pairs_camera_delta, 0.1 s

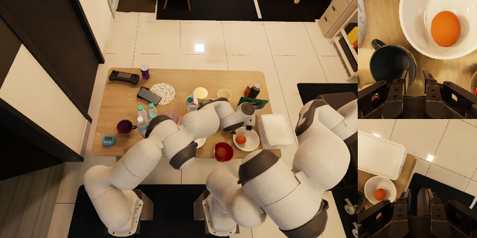R 607 107 959, -1 45 89, 37 83 -41, 26. L 327 49 1281, 1 30 95, -17 94 -29, 24. Camera 1257, 2 -45 -89

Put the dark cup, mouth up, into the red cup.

R: position x=+0 y=+0 z=+0 rotation rx=+0.0 ry=+0.0 rz=-0.1 grip=+1 | L: position x=+2 y=+3 z=+12 rotation rx=+0.0 ry=+0.1 rz=+0.0 grip=+1
